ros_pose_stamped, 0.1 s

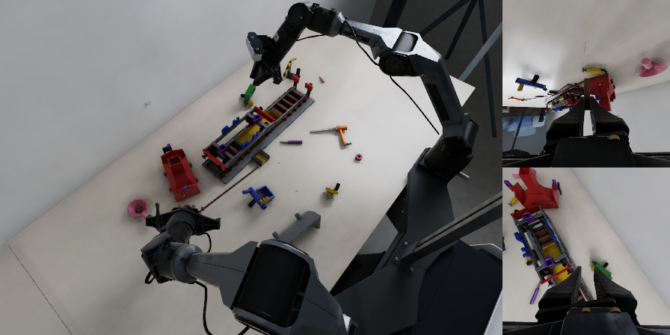R 552 -134 151, 33 41 -85, 84 -55 5, 23. L 412 281 99, 44 -56 -70, 79 61 1, 9. Camera 103 413 797, 34 -40 -85, -76 -65 0
right_pose: {position: {x: 0.5520, y: -0.1339, z: 0.1510}, orientation: {x: -0.842, y: -0.464, z: -0.253, w: 0.107}}
right_gripper: {position: 0.0227}
left_pose: {position: {x: 0.4122, y: 0.2806, z: 0.0994}, orientation: {x: 0.409, y: 0.827, z: -0.163, w: 0.349}}
left_gripper: {position: 0.0093}

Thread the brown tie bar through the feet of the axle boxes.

right_gripper: {position: 0.0230}
left_pose: {position: {x: 0.4113, y: 0.2806, z: 0.1046}, orientation: {x: 0.410, y: 0.827, z: -0.161, w: 0.350}}
left_gripper: {position: 0.0000}
